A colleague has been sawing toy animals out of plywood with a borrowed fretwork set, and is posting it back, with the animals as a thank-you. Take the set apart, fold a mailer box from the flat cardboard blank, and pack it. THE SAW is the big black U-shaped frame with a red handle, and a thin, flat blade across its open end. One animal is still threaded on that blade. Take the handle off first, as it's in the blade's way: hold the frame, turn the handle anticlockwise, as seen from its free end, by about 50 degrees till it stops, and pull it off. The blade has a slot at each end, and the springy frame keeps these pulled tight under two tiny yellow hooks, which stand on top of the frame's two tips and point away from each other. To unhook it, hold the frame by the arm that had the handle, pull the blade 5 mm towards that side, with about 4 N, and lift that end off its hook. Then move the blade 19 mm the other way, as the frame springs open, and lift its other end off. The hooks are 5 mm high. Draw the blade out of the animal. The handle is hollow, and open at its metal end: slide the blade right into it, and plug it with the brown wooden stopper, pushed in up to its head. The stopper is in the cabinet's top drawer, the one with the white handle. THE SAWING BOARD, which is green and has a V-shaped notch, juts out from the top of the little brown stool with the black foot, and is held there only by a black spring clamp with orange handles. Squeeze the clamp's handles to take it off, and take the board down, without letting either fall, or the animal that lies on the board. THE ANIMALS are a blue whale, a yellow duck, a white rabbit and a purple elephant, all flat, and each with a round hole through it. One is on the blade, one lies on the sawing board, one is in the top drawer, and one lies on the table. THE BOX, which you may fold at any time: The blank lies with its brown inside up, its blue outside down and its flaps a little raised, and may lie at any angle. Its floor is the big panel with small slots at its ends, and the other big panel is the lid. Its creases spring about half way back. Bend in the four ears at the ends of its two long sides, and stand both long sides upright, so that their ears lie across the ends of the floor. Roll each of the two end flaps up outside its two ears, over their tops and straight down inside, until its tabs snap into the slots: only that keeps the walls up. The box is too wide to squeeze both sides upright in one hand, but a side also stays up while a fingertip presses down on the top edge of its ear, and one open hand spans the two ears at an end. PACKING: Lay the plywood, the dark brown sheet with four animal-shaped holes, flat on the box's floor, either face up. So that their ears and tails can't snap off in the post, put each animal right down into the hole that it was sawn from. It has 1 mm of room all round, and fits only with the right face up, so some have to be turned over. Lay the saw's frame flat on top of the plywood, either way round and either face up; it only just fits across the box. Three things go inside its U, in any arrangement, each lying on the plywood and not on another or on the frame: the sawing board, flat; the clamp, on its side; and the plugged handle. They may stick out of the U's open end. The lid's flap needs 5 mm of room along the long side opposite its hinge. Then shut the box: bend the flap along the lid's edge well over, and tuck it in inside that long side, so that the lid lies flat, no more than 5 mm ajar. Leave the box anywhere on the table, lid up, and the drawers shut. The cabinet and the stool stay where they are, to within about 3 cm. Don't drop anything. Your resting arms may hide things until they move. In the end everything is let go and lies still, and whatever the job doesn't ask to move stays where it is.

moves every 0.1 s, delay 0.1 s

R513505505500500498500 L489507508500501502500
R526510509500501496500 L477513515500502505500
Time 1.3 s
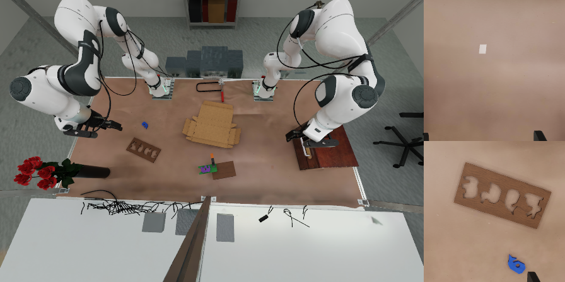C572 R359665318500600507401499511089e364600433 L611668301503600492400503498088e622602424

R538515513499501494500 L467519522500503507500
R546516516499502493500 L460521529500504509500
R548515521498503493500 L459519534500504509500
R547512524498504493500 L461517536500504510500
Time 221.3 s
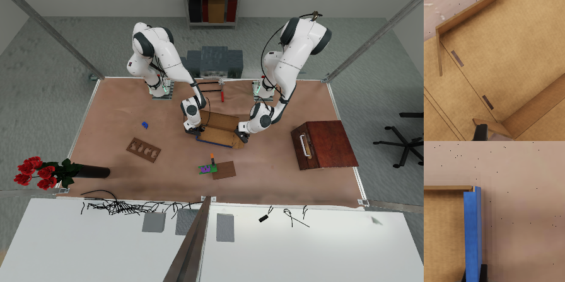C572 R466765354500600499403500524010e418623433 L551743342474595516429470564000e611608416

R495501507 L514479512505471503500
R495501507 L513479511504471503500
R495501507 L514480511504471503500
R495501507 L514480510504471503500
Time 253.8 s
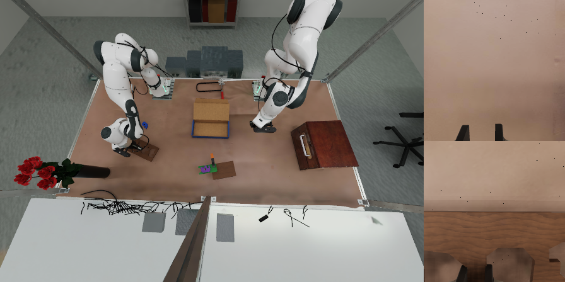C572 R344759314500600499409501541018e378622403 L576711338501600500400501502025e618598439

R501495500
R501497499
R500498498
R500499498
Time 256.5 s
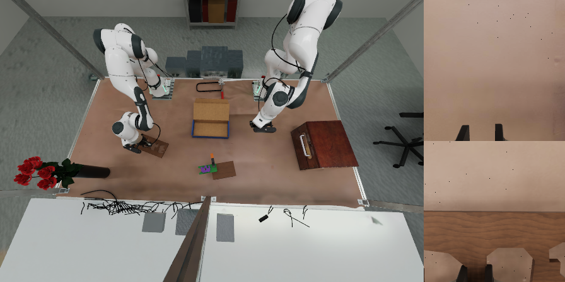C572 R369748318500600500407500536018e382613415 L575711338501600500400501502025e618598439

R539482523501497500490
R540482523
R540481523501497500490
R541481523501497499490
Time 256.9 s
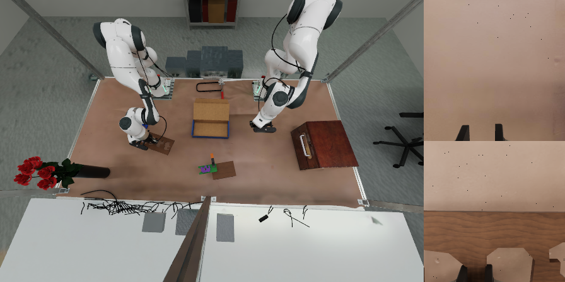C572 R383742323499600500406499533018e384609422 L575711338501600500400501502025e618598439

R540481523501497499490
R540481523501497499490
R540481523
R540482522501497500490
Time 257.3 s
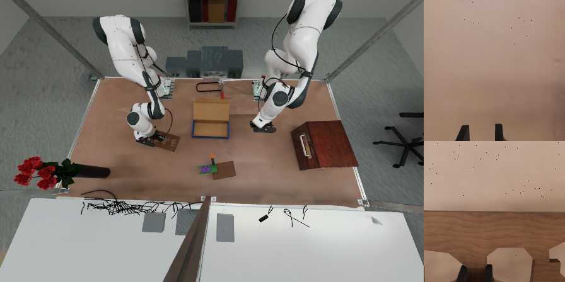C572 R395738327499600500405500530018e384606426 L576711338501600500400501502025e618598439

R541482522501497500490
R541482522501497500490
R541483522501497499490
R542482521501497499490
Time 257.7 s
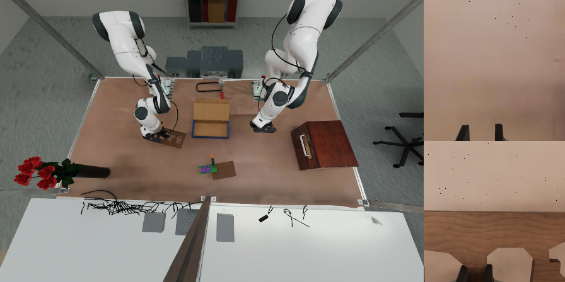C572 R409731331499600499404499527018e384604432 L576711338501600500400501502025e618598439

R542482521501497499490
R542482520501497500490
R543482519501497500490
R544481518502497500490
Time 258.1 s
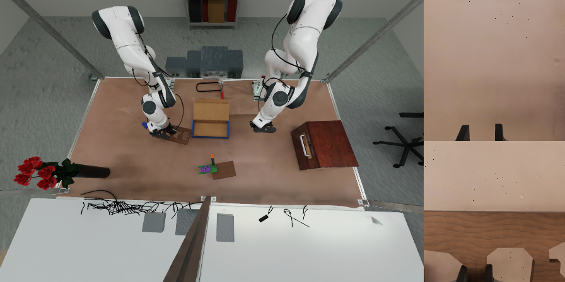C572 R422726336500600499403500524018e384602435 L576711338501600500400501502025e618598439

R544482517502497500490
R544483516501496500490
R545485516501496500490
R544486516501496501490
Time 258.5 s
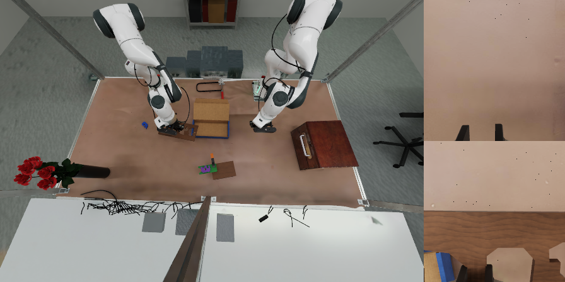C572 R436721341500600499402501521018e386602437 L576711338501600500400501502025e618598439

R545489517501497501490
R546492516501497501490
R546495516501497501490
R546499515501496501490
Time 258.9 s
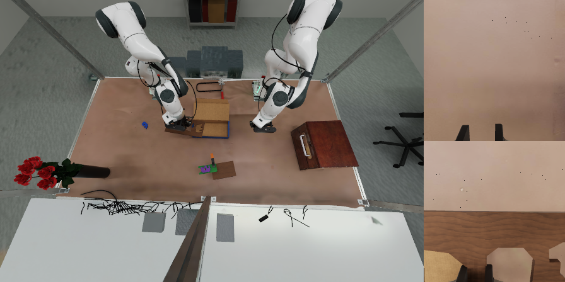C572 R447717345501600499402501518018e387602439 L576711338501600500400501502025e618598439

R548503513501496502490
R548507511502497502490
R550511510502497503490e530516489
R552513510502497502490
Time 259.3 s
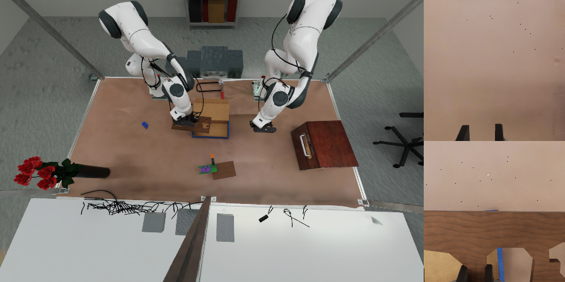C572 R460714350502600499401502514018e390602439 L575711338501600500400501502025e618598439

R552514509501497502490
R549520508501497502490
R547526507501497503490
R540527506502497503490
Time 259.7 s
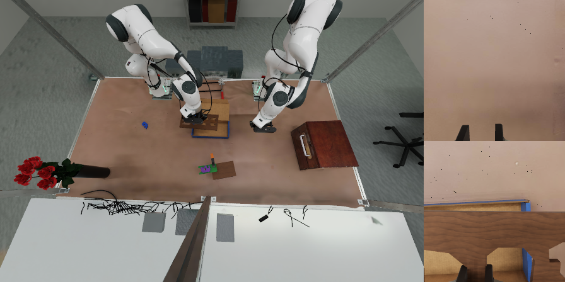C572 R475716355502600499401502511018e397606438 L575711338501600500400501502025e618598439

R537536506502497502490
R534543505502498502490
R531544505
R529550504
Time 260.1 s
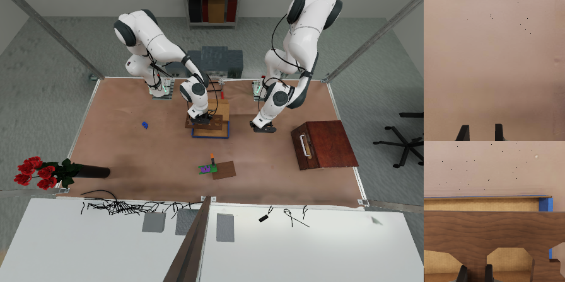C572 R483723357499600499400499508018e403610436 L575711338501600500400501502025e618598439

R529554504501499499490
R527557504
R526559504
R524559504
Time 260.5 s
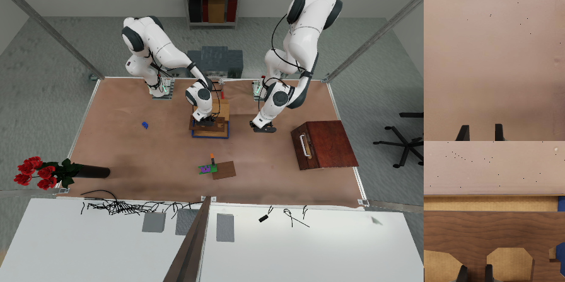C572 R487734358499600499400499507018e409615433 L575711338501600500400501502025e618598439

R520552502
R516544501
R513537500
R511533500
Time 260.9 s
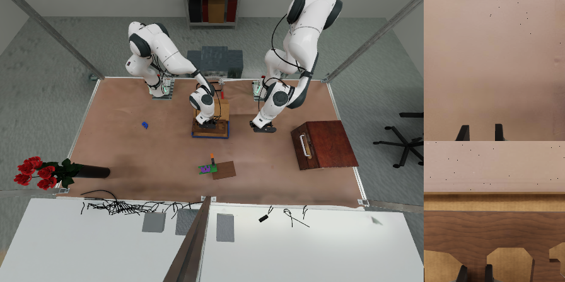C572 R490746359498600499400498507018e414621431 L575711338501600500400501502025e618598439

R510533501
R510536501
R509538501
R509539501
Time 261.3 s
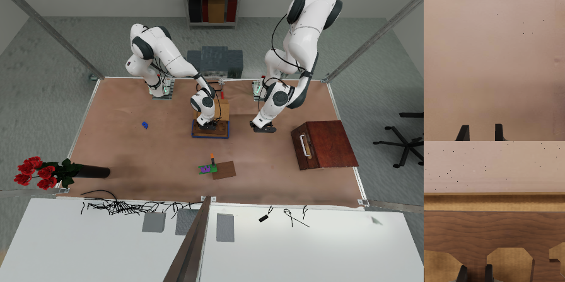C572 R491752359498600498400498507018e417624430 L576711338501600500400501502025e618598439

R508538500
R508537500
R508533499
R508531500
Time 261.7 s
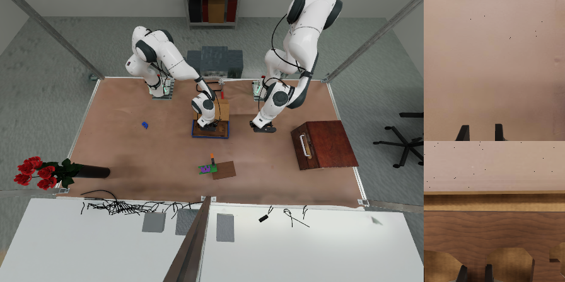C572 R491759359498600498400498507018e419627429 L576711338501600500400501502025e618598439

R507527500
R507524500
R507520500502499498490
R507517500502499498490
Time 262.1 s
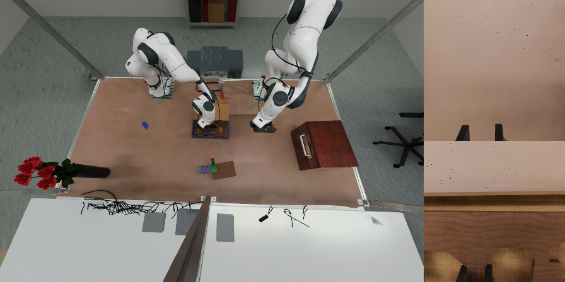C572 R491763359498600498400498508018e420629428 L576711338501600500400501502025e618598439

R506516500502499498490
R506515501502499498490
R506515501502499499490
R505514500
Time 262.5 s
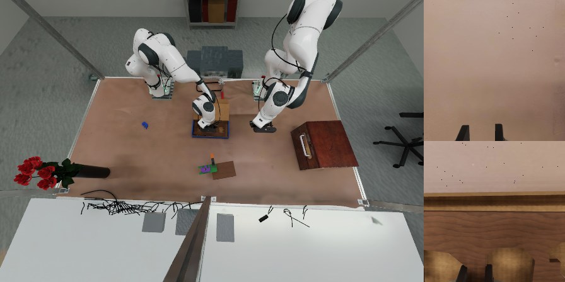C572 R492764359499600499400499508018e421630427 L576711338501600500400501502025e618598439

R504511499501499499514
R503506499500499500511
R501501499500499500511
R499497500
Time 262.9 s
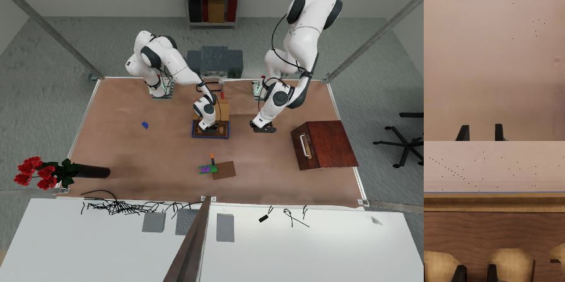C572 R493767359500600500400500507028e422633426 L576711338501600500400501502025e618598439

R497499501
R496500502
R496500502
R496500502
R496500502
R496500502
R497499502
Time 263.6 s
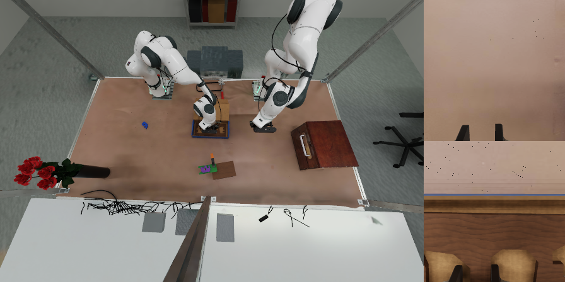C572 R493767358500600500400500506029e422633426 L576711338501600500400501502025e618598439

R498486502
R499472501
R499459504
R500447507
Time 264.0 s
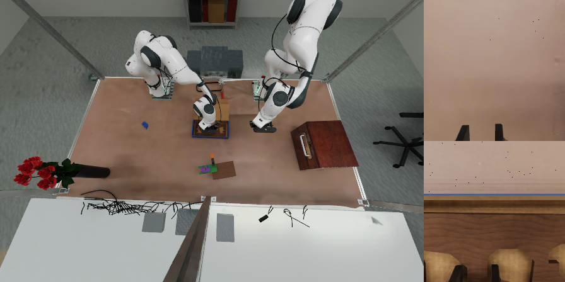C572 R493765358499600501400499507029e421631427 L576711338501600500400501502025e618598439

R500440516
R499438524
R496438531
R494439535
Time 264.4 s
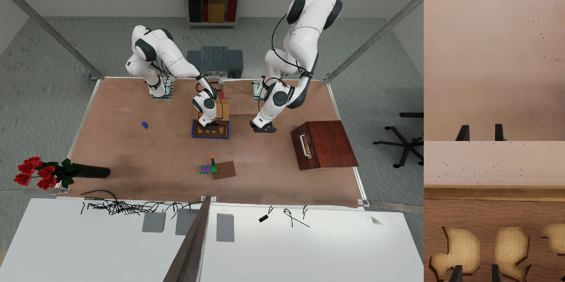C572 R495751361501600502400501505029e418625430 L576711338501600500400501502025e618598439

R492456527498502502500
R490472517498502502500
R489487508498502502500
R489496501497502503500
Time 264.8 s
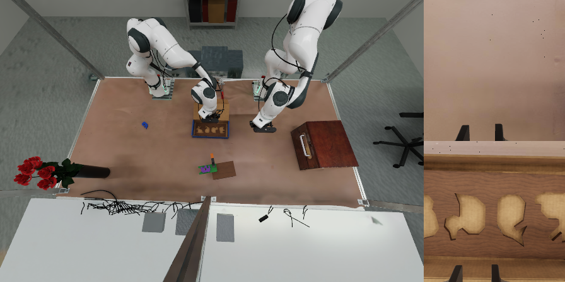C572 R496738369502600503400502505029e413617436 L576711338501600500400501502025e618598439

R491498499497502503500
R494497499497502502500e494496499
R497495500
R500495502
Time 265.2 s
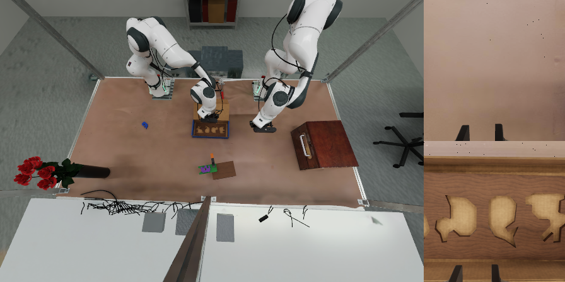C572 R493739368499600501400499506029e412616436 L576711338501600500400501502025e618598439

R501495502
R500497500
hold
hold
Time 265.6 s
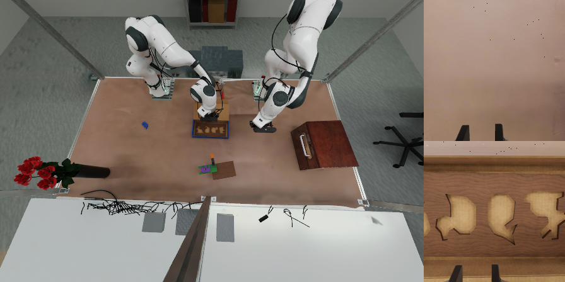C572 R493737369499600500400499507029e411615436 L576711338501600500400501502025e618598439

R500502499
R501502500
R502501500
hold
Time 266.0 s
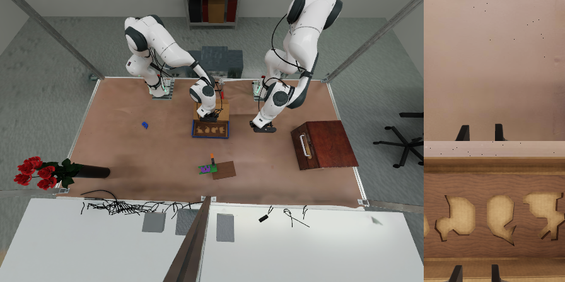C572 R493738369500600501400500507029e410615436 L576711338501600500400501502025e618598439

hold
hold
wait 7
R492481500500501500540
R483462501500502500540
